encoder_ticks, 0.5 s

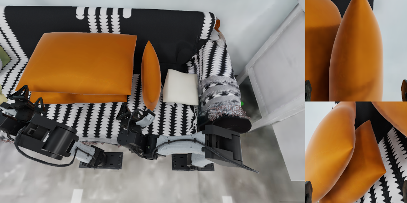R joints 82 82 38 21 67 80, 197 78 198, 96 24 -16, 0 -54 -84, 98. L joints 73 91 41 38 67 -81, 254 535 211, 99 10 -8, 7 4 100, 97. Camera -93 -15 849, 46 -1 -89, 2 -100 2
2983,2983,2482,2283,2805,2962,98,2881,3079,2519,2478,2812,1122,97

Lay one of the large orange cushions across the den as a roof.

2931,3047,2563,2322,2712,3127,98,2890,3120,2567,2504,2778,1101,98
